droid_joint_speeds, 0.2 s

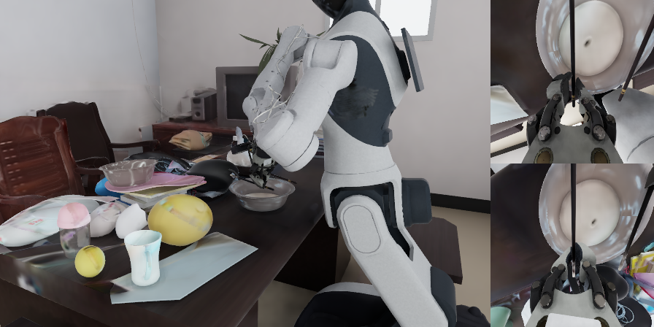R joints -149 89 128 -99 -54 -34 -9, 283 10 109, -24 21 -95, 40 91 11, 5. L joints 77 -35 -48 -140 45 37 -76, 233 156 108, 20 -20 -96, -41 -91 10, 6. Camera -256 1226 493, 44 -86 -26, -89 -46 0

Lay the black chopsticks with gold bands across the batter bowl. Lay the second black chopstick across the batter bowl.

[0.00, 0.03, 0.02, 0.01, 0.04, 0.00, 0.02, 1.00, -0.02, -0.03, 0.05, 0.01, 0.04, 0.02, -0.02, 1.00]
